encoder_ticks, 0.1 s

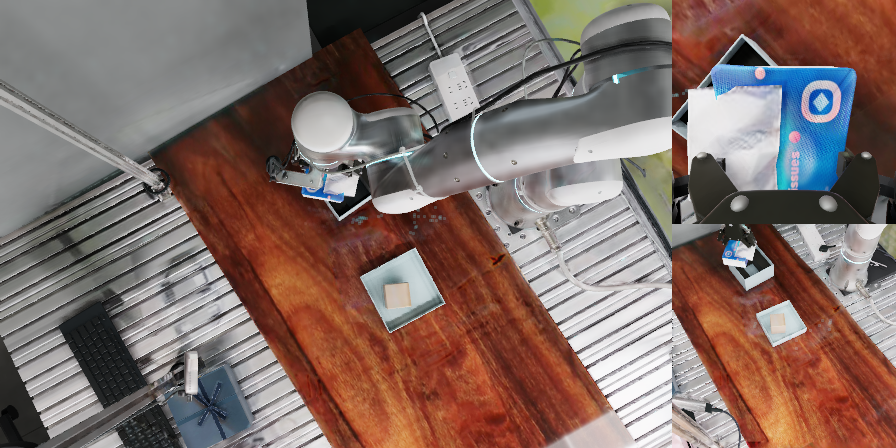R joints -23 -10 4 131 -2 51 -70, 391 -257 130, 0 0 -100, 79 -61 0, 81. Camera 488 -27 1503, -4 -8 -100, -88 47 0
1782,1933,2088,3536,2028,2628,1246,81

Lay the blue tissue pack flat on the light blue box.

1782,1915,2086,3541,2026,2651,1245,68
